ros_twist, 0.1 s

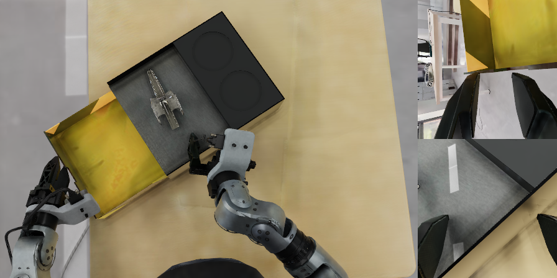R 295 -21 57, 78 10 -62, -18 -91 -37, 78. L 278 271 45, 88 -13 -46, -48 -11 -87, 29. Camera 149 5 859, 19 -2 -98, -10 -99 0

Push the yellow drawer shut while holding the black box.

right_twist: {linear: {x: 0.000, y: 0.000, z: 0.000}, angular: {x: 0.00, y: 0.00, z: 0.00}}
right_gripper: {position: 0.078}
left_twist: {linear: {x: -0.013, y: 0.027, z: 0.001}, angular: {x: 0.00, y: 0.00, z: 0.00}}
left_gripper: {position: 0.028}
